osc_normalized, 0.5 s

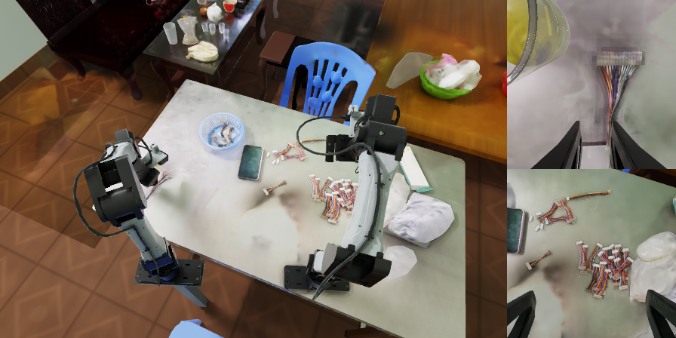R 273 -275 311, 49 -1 -87, -1 -100 1, 97. L 309 353 32, 16 -5 -99, -50 -87 -4, 27. Camera -187 -35 956, 52 2 -85, 5 -100 1

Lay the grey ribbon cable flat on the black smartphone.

[0.000, 0.000, 0.000, 0.000, 0.000, 0.000, -1.00, -0.002, 0.001, -0.002, 0.002, 0.000, 0.004, 0.48]
